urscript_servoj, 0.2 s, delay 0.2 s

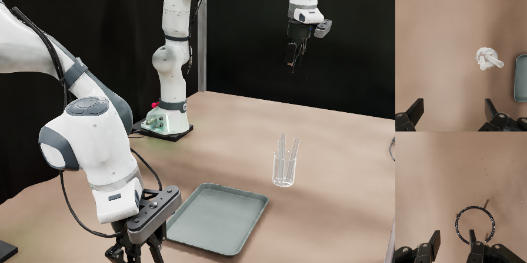R joints 2 2 0 -134 15 146 -2, 556 -490 204, 19 15 -97, -16 -97 -18, 44. L joints 7 6 -21 -94 5 95 -15, 560 412 397, -7 6 -100, 0 -100 -6, 88. Camera 954 -1038 767, -43 82 -38, 88 47 0
servoj([0.0336, 0.0311, -0.0063, -2.3369, 0.2694, 2.5516, -0.0286]) # right
rq_move(126) # right
servoj([0.1180, 0.1047, -0.3748, -1.6493, 0.0840, 1.6663, -0.2691]) # left
rq_move(0) # left

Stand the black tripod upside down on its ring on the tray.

servoj([0.0337, 0.0566, -0.0004, -2.3651, 0.3312, 2.6274, -0.0791]) # right
rq_move(127) # right
